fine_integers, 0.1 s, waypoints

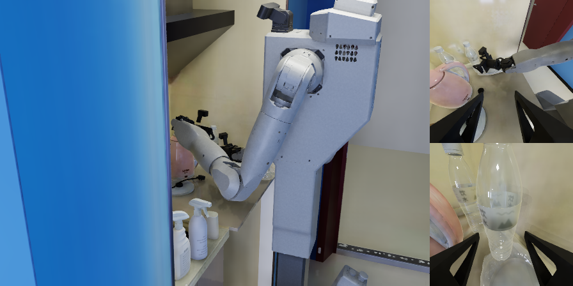R 537 -451 101, 80 -56 -22, -58 -82 0, 84. L 458 -144 292, -22 -84 -49, -97 26 0, 58. Camera -316 1677 984, 35 -87 -34, -93 -38 0
53699,-45065,10113,20900,-6647,16795,8361,45825,-14395,29196,13320,-17314,7758,5796

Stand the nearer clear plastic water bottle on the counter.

55551,-46187,9151,20875,-6581,16897,8445,45821,-14400,29199,13353,-17341,7712,5846
